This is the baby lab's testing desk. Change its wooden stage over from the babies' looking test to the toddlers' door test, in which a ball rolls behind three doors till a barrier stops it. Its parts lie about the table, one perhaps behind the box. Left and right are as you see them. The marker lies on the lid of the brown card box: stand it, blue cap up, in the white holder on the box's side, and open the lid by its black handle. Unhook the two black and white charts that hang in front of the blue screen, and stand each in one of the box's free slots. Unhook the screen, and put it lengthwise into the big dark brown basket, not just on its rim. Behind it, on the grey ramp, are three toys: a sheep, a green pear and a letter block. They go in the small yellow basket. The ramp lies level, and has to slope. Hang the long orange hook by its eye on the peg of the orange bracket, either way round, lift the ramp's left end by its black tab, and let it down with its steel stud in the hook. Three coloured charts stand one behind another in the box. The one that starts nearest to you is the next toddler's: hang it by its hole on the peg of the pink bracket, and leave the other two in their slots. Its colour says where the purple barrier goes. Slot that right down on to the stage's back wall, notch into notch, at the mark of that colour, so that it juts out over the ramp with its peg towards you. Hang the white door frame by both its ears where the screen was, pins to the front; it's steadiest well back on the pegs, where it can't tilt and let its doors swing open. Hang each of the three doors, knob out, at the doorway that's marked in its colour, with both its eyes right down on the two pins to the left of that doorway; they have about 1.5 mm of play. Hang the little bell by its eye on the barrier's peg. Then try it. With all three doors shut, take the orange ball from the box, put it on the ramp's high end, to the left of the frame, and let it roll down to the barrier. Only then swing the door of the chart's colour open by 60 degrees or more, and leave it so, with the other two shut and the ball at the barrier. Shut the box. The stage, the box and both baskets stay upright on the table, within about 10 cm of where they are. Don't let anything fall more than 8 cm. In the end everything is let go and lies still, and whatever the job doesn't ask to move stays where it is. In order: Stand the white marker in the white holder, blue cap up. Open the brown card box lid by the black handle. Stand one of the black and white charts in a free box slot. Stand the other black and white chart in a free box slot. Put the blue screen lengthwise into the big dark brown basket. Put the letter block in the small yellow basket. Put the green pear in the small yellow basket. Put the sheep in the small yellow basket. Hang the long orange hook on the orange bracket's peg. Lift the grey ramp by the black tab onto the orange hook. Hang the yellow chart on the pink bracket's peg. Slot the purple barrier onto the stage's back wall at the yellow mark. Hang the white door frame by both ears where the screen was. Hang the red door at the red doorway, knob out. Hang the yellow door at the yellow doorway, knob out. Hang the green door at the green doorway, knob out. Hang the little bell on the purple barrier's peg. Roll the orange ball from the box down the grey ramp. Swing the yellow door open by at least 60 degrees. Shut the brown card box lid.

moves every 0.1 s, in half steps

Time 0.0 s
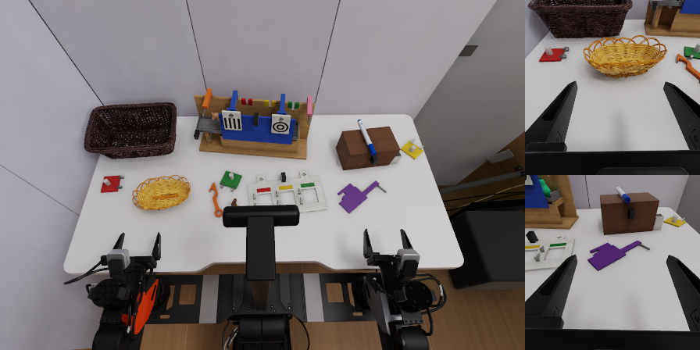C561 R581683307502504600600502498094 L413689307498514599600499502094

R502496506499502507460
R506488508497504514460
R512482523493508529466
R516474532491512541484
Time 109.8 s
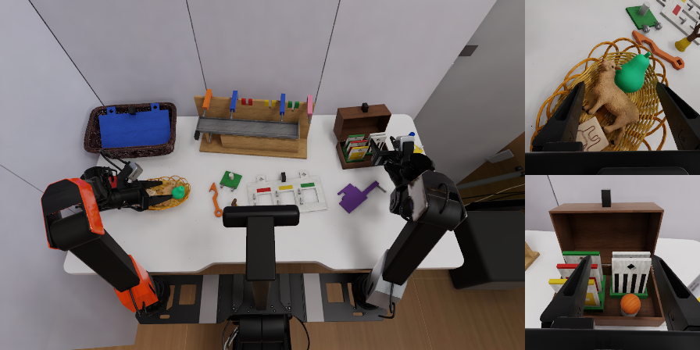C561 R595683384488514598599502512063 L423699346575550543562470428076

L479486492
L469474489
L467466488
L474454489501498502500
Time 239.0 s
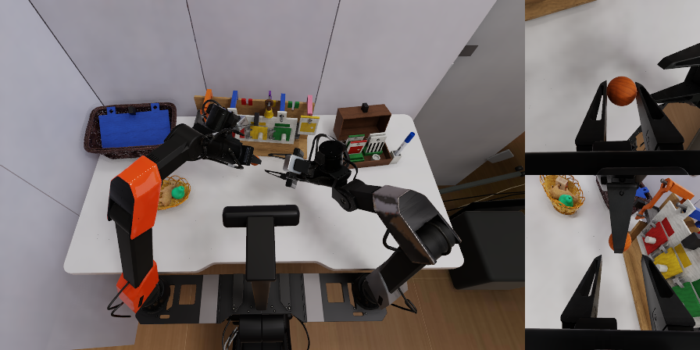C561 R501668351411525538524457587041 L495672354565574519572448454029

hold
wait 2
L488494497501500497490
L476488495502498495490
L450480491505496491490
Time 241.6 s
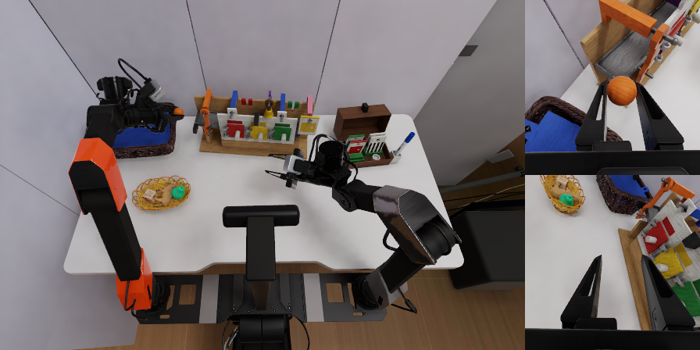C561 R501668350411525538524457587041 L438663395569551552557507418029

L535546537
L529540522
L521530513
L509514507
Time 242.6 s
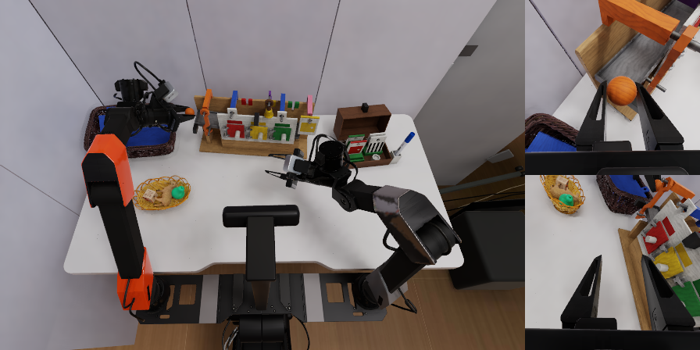C561 R501668350411525538524457587041 L444670401569550552557507418029

L531528517502500499490
L538536523
L536538519
L529534518
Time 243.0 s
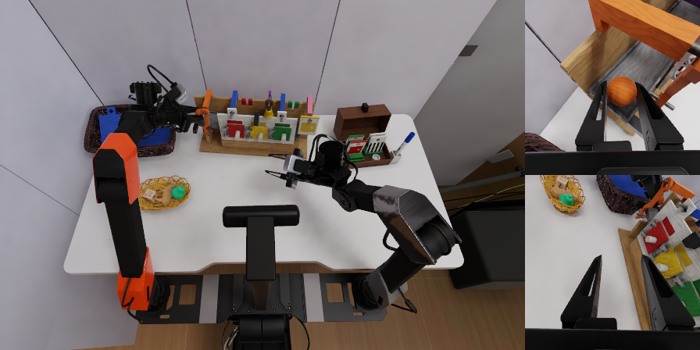C561 R501668350411525538524457587041 L450675405569549553557508418029

L520526516
L515522511
L507512506
L503504501
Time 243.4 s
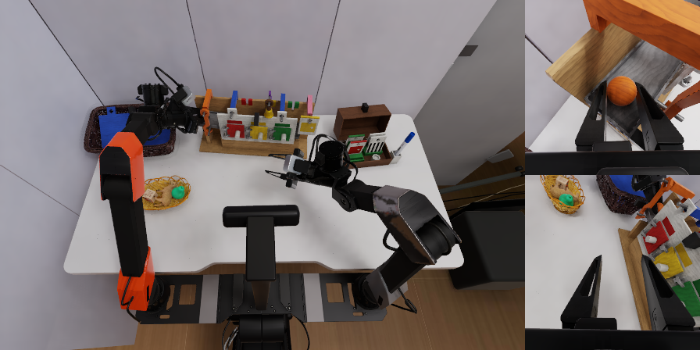C561 R501668350411525538524457587041 L453678406569550552557507418029

hold
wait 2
L500500500500500500516
L500500500500500500516
L500500500500500500513
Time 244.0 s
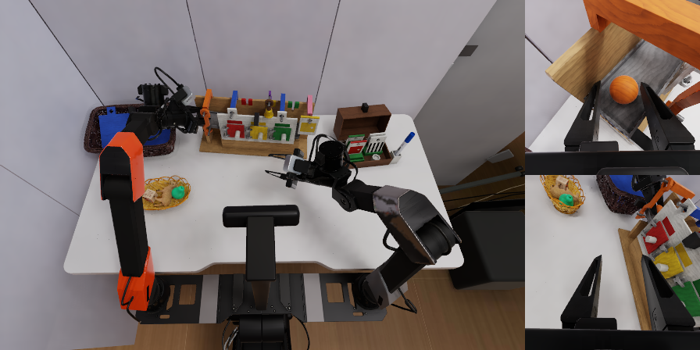C561 R501668350411525538524457587041 L453678406569550552557507418041

hold
hold
hold
hold
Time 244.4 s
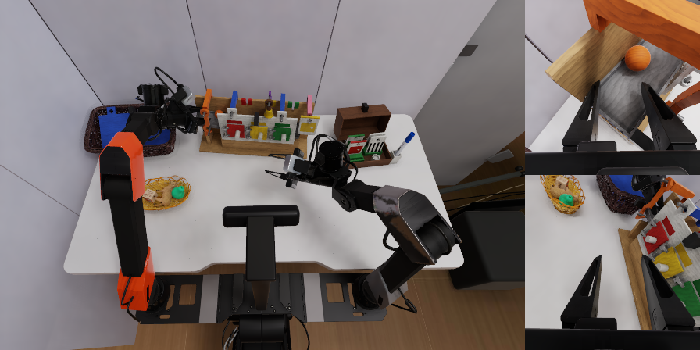C561 R501668350411525538524457587041 L453678406569550552557507418043

L491490495502500499500
L483478490
L476466484
L472456479
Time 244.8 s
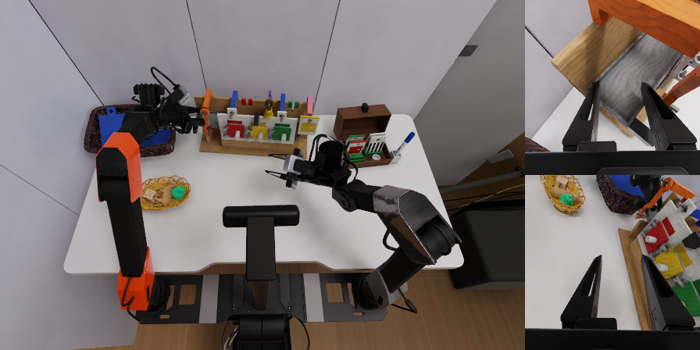C561 R501668350411525538524457587041 L450677404569550552557506418043

L465446474
L458440468
L454436467
L456436469
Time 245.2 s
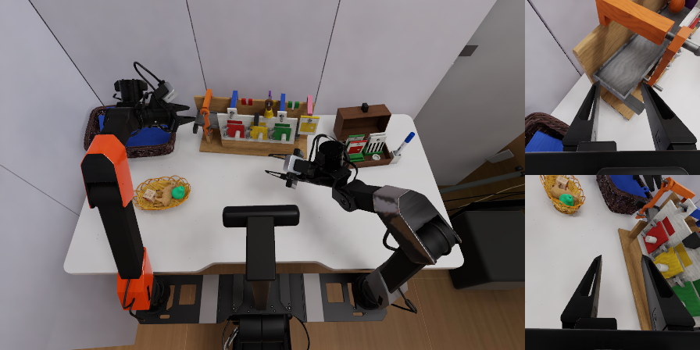C561 R501668350411525538524457587041 L442668399569550552557506418043

L470452476
L480466483
L492482491
L494488496
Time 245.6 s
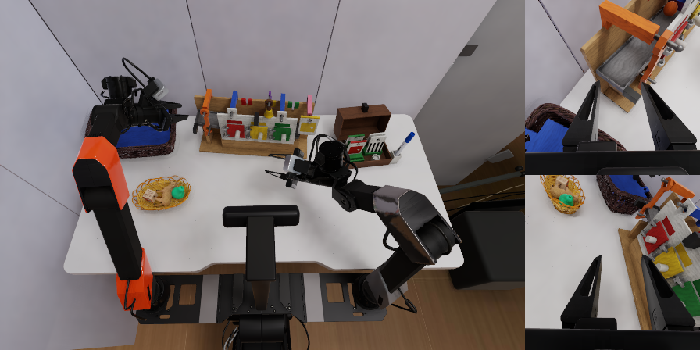C561 R501668350411525538524457587041 L439663396569550552557507418043

L498492496
L497494499
L499494498
L499494498
L497494499
L499496498
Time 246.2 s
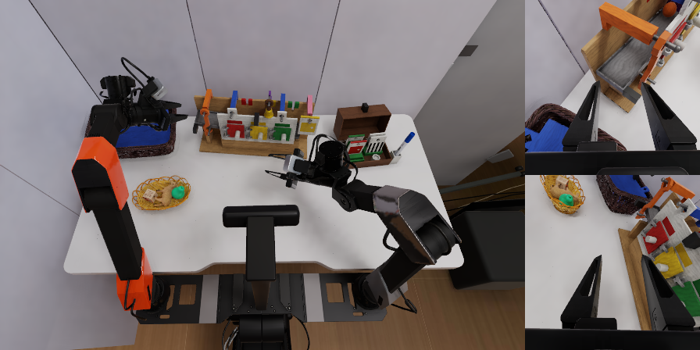C561 R501668350411525538524457587041 L439662396569549552557507418043

hold
hold
hold
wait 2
R510498502498502501500 L501500491501496502493
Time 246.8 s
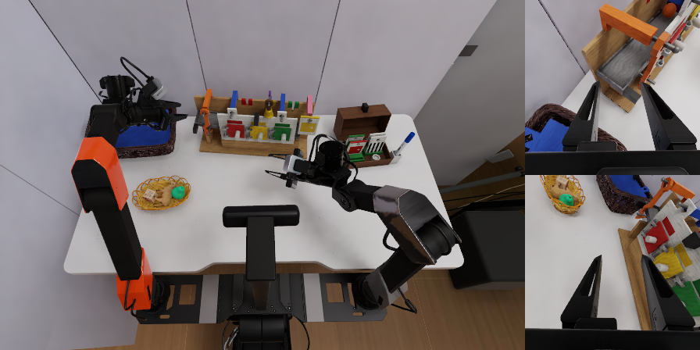C561 R501668351411525538525457587041 L439662396569549553557508418042

R519496505496506502500 L501500482500492506493
R544490505493516503500 L497490458501480513500
R560484503491522504500 L498480438503474518500
R588474502491530508500 L505474424509474522500
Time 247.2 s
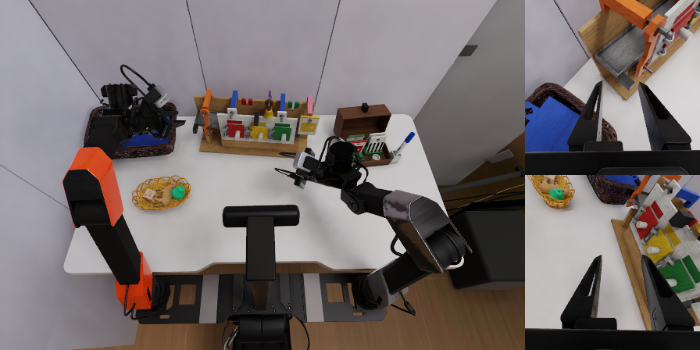C561 R508667352414526544533462586041 L437663390558555560566512426037

R606468503489536511500 L510474426516476523500
R622468501488542514500 L527486436521482524500
R625466497487546514500 L536496446523486523500
R628468489487550516500 L562500461532492525500
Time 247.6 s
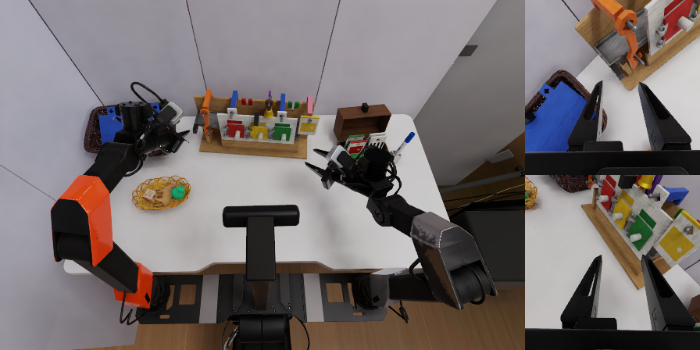C561 R534663353430526567563477574041 L442661379535553577572538442037

R627468483489554515500 L580502473540496527500
R624470476493556514500 L595506477540498527500
R620470471495556515500 L595512484538494523500
R606474468497550514500 L584520478532490519500
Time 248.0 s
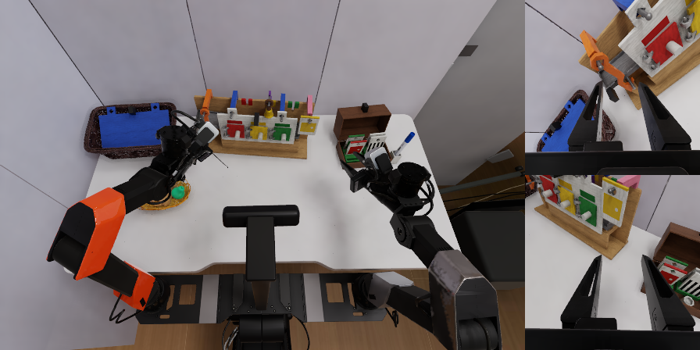C561 R558659350458526587588490546041 L459659375521532592566565462037

R593480469499546513500 L571534472524486516500
R572484476498538512500 L565554464517484510500
R558488482498532510500 L565566457514482507500
R537490489499520507500 L573580463509488505500
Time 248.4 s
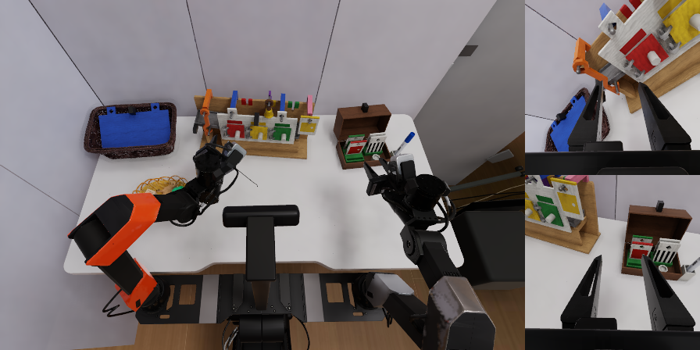C561 R572657346479527594598498522041 L470666368507518598567572482037

R523490492500512504500 L583584471506494504500
R512494497501506502500 L593576489506496500500
R504494500 L601568503506498500500
L596554522509496496500
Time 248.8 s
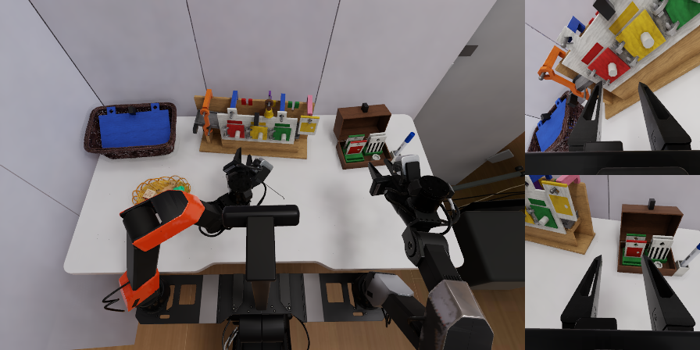C561 R574657345482527595598500519041 L487676367504511599569571489037

L588544534510496493500
L560536544507496497500
L536530548504498500500
L515520541
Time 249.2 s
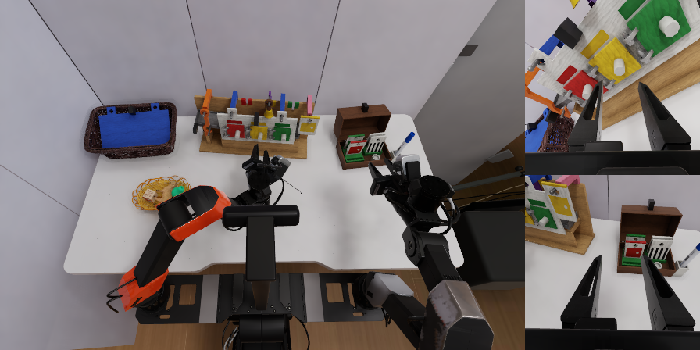C561 R574656345483527595598499518041 L498680374503506600571570494037

L503512533
L501508517
L501508508
L502508504
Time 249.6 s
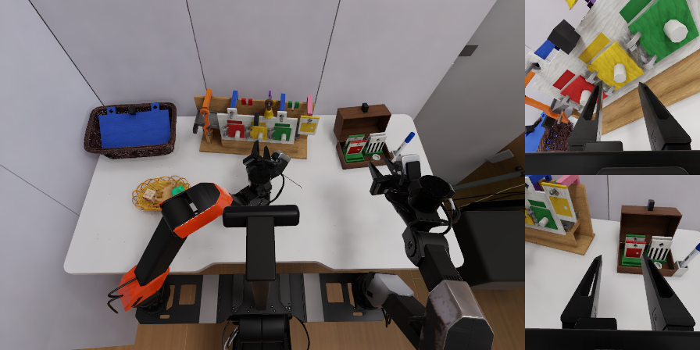C561 R574656345483526595598500518041 L498680377503505600572569494037

L501508502
L501506502
L501506502
L500506500
hold
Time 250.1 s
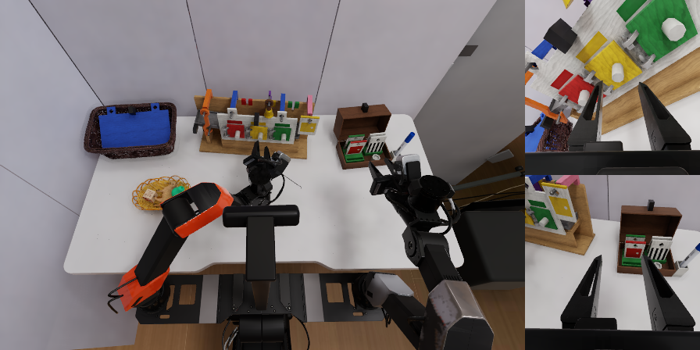C561 R574656345483526595598500518041 L498681377503506600571570494037

hold
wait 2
L497502512499500503494
L495502524500500504494
L493504535500500506500
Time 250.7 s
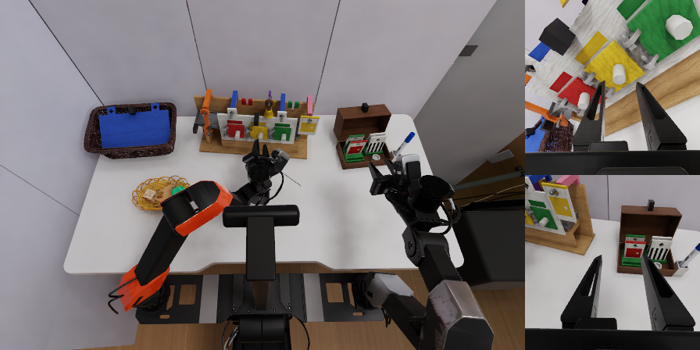C561 R574656345483526595598500518041 L498681380503506600570572494032

L496504541
L499506538
L500504530
L504502514
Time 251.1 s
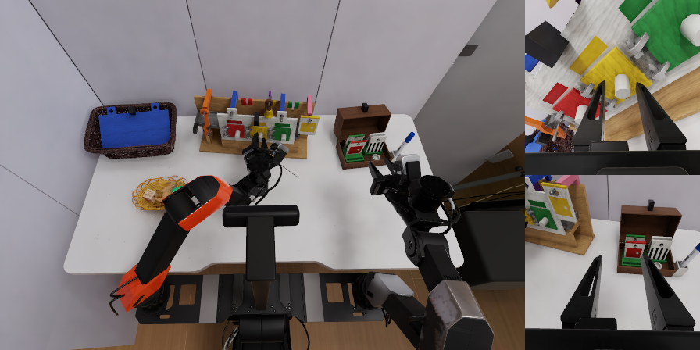C561 R574656345483526595598500518041 L497682387503506600569572494032

L502500504
L502500499500502500494
L502498499500502500494
L500498500500500500488
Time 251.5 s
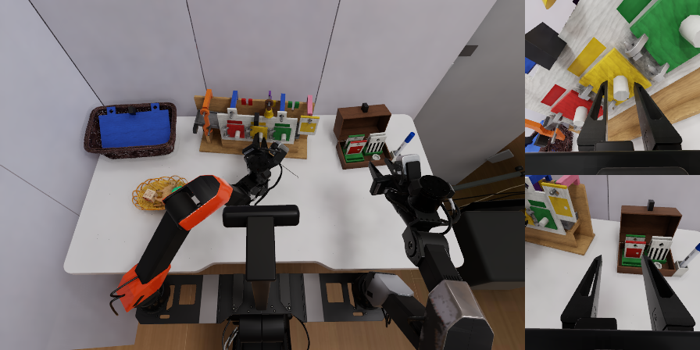C561 R574656345483526595598500518041 L497682387503506600569572493025

L500498500500500500488
L500498500500500500488
L500498500500500500491
L500500500500500500492
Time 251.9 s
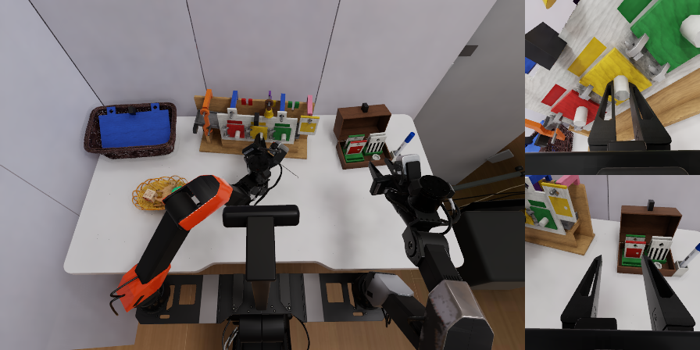C561 R574656345483526595598500518041 L497682387503506600569572493014

L500500500500500500495
L500500500500500500495
L498498496500508500504
L497494493500518500500
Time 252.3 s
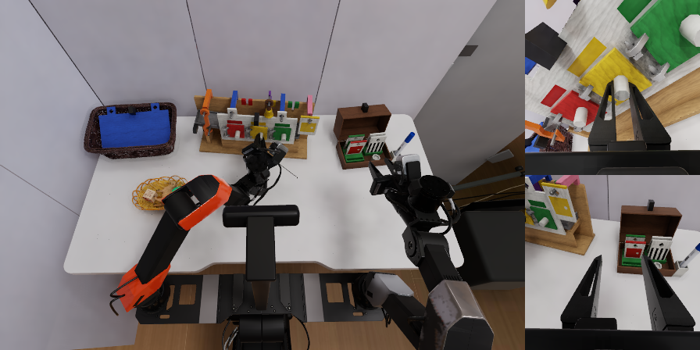C561 R574656345483526595598500518041 L497682387507506600568572491014

L496494484500536500500
L494494481502548499500
L489494479502554499500
L487496479500554500500
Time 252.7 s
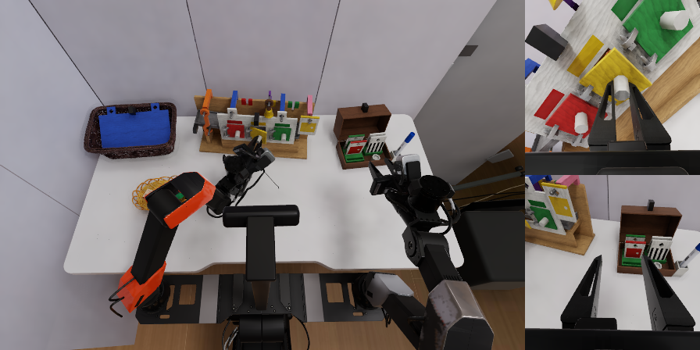C561 R574656345483526595598500518041 L496682384539506592562572469014

L485496480501554502500
L481496482503552501500
L481494486502552499500
L480492489502552499500
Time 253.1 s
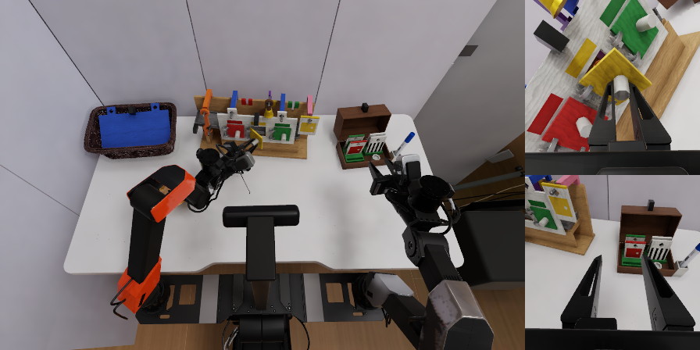C561 R574656345483526595598500518041 L493682380572506569545573448014

L479496492500552500500
L480502493500552500500
L480502498500548500500
L481502501500546500500
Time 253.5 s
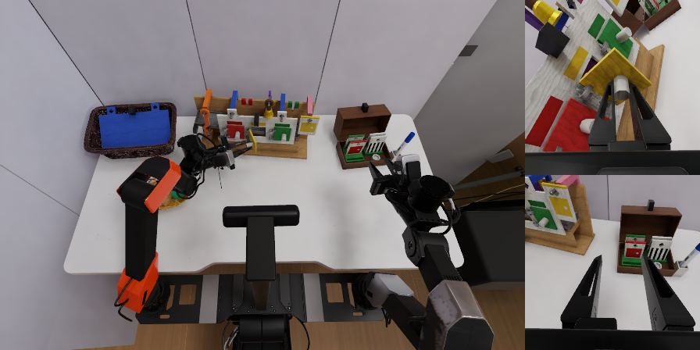C561 R574656345483526595598500518041 L490682378592506538522572434014

L486502504502534499500
L492502506502522499500
L496504506500508500500
L498502505
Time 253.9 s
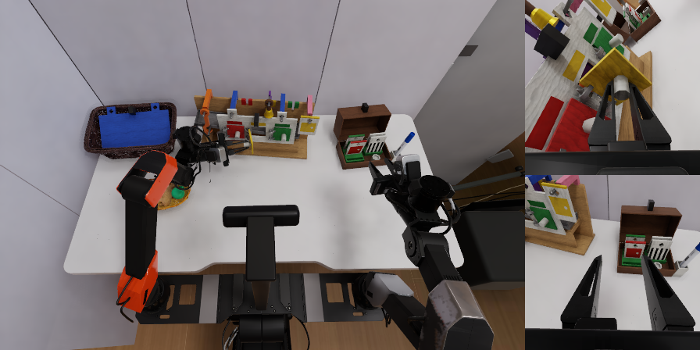C561 R574656345483526595598500518041 L488682378597506525513572432014

hold
hold
R500502511496500500496 L501500502500500500522
R501504523493500499500 L501500502500500500522
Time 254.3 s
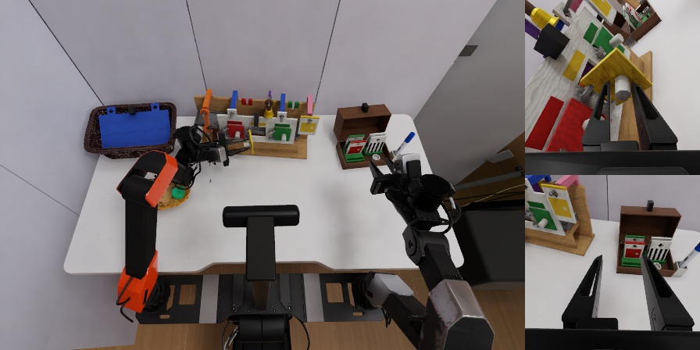C561 R575656346483527595598500518039 L488682378597506525513572432027

R508506551487502499500 L500500500500500500514
R515510572480502498500
R525516600472504496500 L488498497
R534524620466506497500 L477496492502500499500
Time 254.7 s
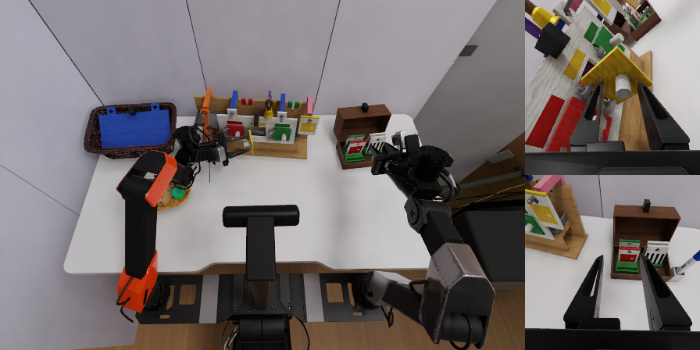C561 R578655360485539591599500516037 L487682378597506525513572432035

R535538633464504498500 L460492489
R534546637466502497500 L450488484
R534554636468502496500 L440478482494490500500
R534556636472502496500 L435468480486480502500
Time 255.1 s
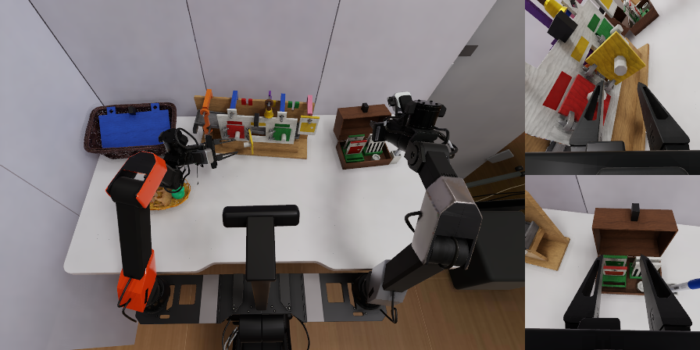C561 R584659384488555582599500514037 L477682376596508528515569430035

R529558625477504497500 L421450466476470499500
R525560611480504498500 L406438457472462496500
R512558584485502500500 L396432449472456495500
R505556568491502499500 L393430443472452490500
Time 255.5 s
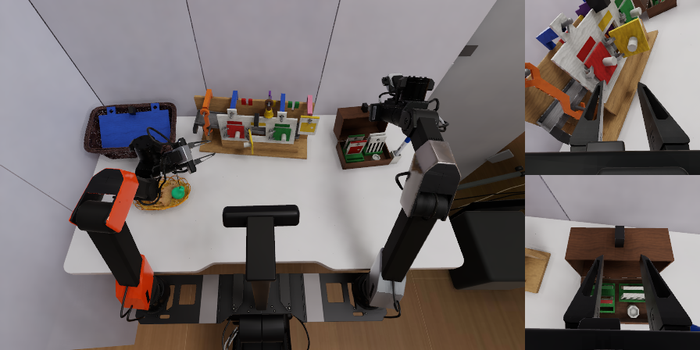C561 R588667403491563577599500511037 L458674370585515551538550422035

R498546542493500499500 L394432440475450487500
R495532528 L398436439477450486500
R495516515 L401444440479450485500
R499508507 L405446440480448484500
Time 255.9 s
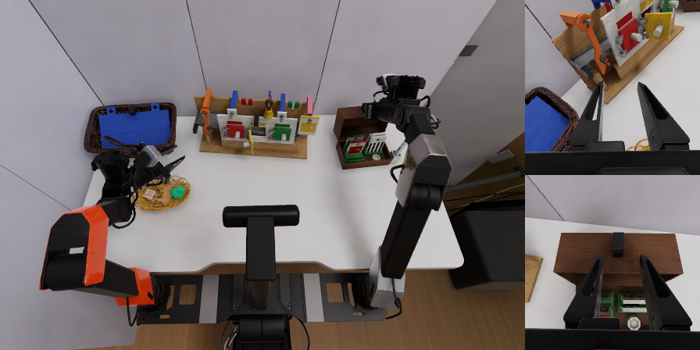C561 R588672408492565576599500511037 L437666360563522574569528433035

R498504501 L409450443483446481500
L411452444487446479500
L418460446491448480500
L424466448492450482500
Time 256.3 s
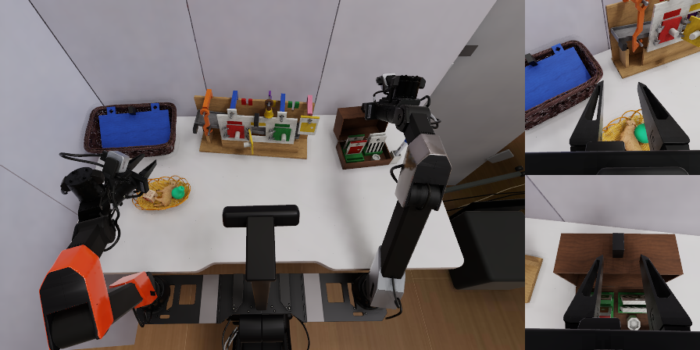C561 R588672408492565576599500511037 L419661351535526590592508462035

L439468454496458486500
L453470461498466490500
L471478473501478493500
L482482484502486495500
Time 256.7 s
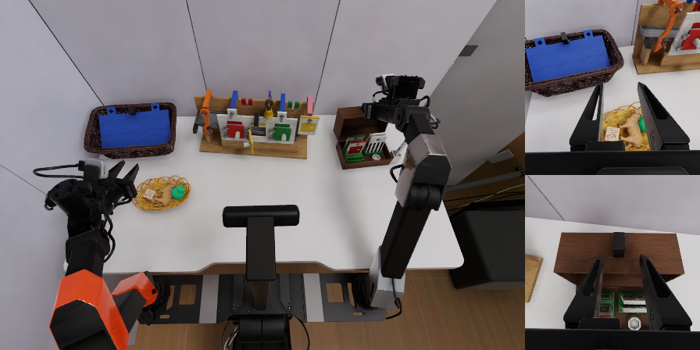C561 R588673408491565575599500511037 L411657345518526595598501481035

L492492491501492497500
L498494494
L501496497
L501496497
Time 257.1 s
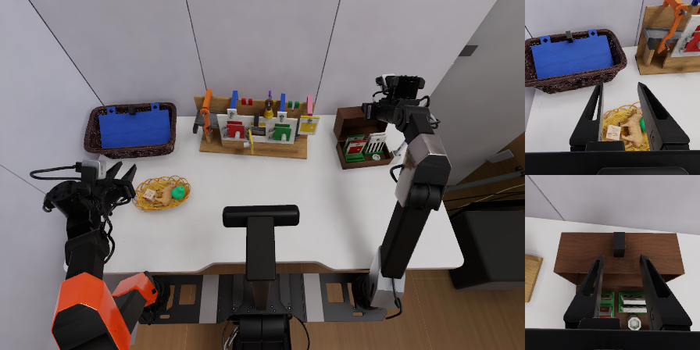C561 R588673408491565575599500511037 L409657344515526595599500484035

L501496497
L501496497
hold
hold
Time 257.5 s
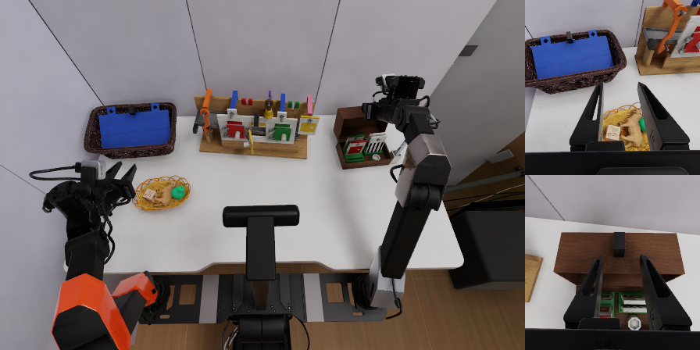C561 R588673408491565575599500511037 L409656344515526595599499484035

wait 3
R498506510501500502495
R495514519501500502495
R493528535500500500495
R493538546500500500495
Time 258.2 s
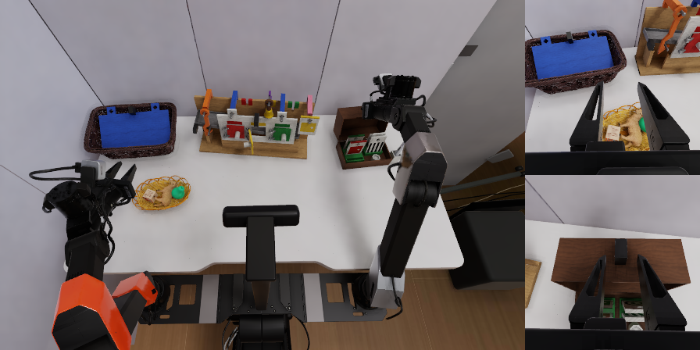C561 R587675412491565576599500512031 L409656344515526595599499485035

R495536539
R497530529
R500514515
R499504507
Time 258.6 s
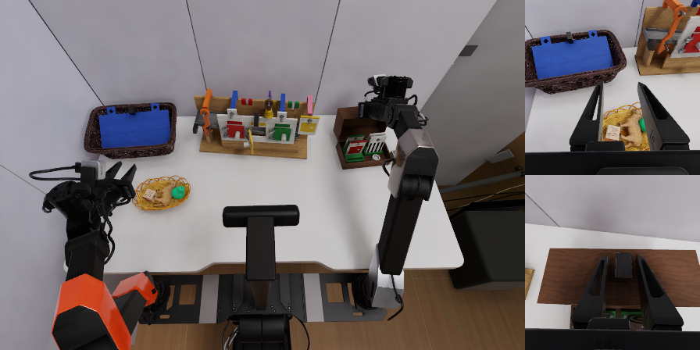C561 R586681416491566575599500512029 L409656344515526595599499485035

R502498504502500499495
R501496502502500499495
R501496502502500499495
R501496502502500499495
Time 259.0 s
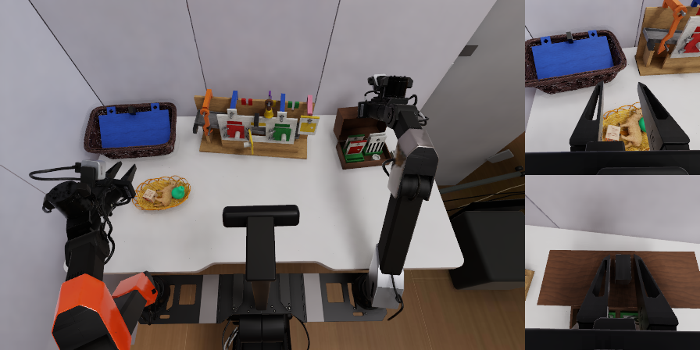C561 R586680417491565575599500512022 L409656344515526595599499485035

R501498502500500500495
R500498500500500500495
R500498500500500500495
R500502500500500500495
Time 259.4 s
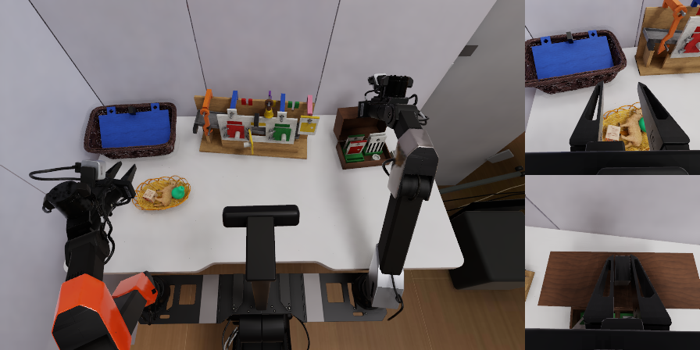C561 R586680417491565576599500512015 L409656344515526595599499485035

R500502500500500500495
R500502500500500500495
R500502500500500500495
R500502500500500500495
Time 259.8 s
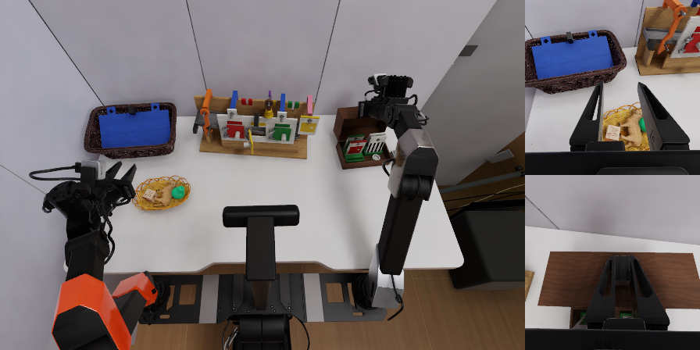C561 R586680417491565576599500512014 L409656344515526595599499485035

R501494487500500500508
R504488474
R507480449503500501500
R507476430505500502500
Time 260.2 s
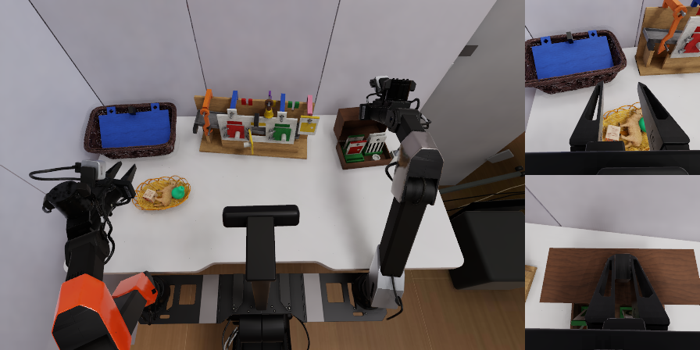C561 R586678412491563577599500512014 L409656344515526595599499485035

R510480415510500502500
R511486408512500502500
R510500407512500502500
R511510408512500502500
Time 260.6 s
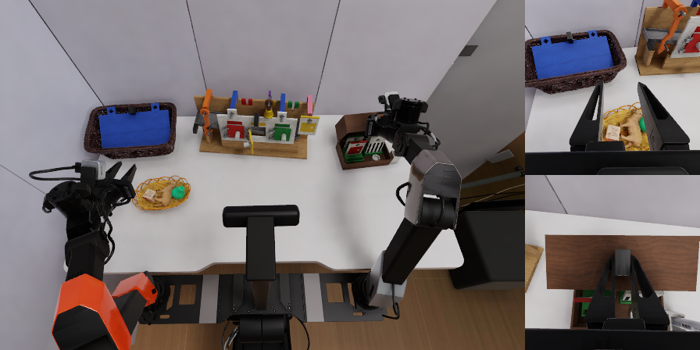C561 R588676397490555583599500512014 L409656344515526595599499485035

R510524415512500502500
R509534418512502502500
R509548424512502502500
R507558430510502504500
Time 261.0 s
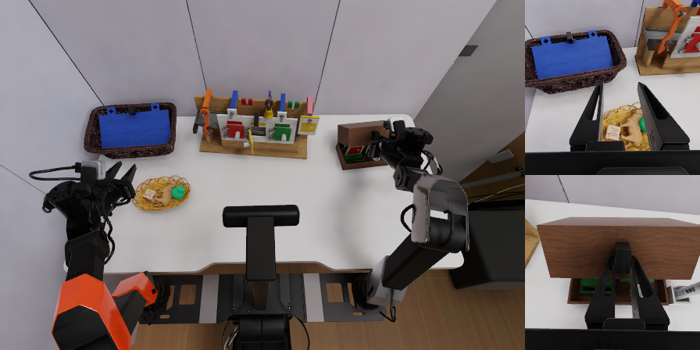C561 R590682383490545589599499512014 L409656344515526595599499485035

R507572439508500503500
R506582448508500503500
R503580462503500503500
R503580471499502503500
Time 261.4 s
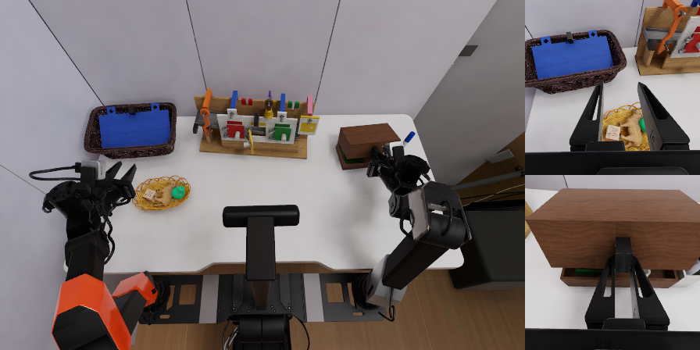C561 R591692375489536593599499512014 L409656344515526595599499485035

R501564482
R501556487494500502500
R501534493
R500522496
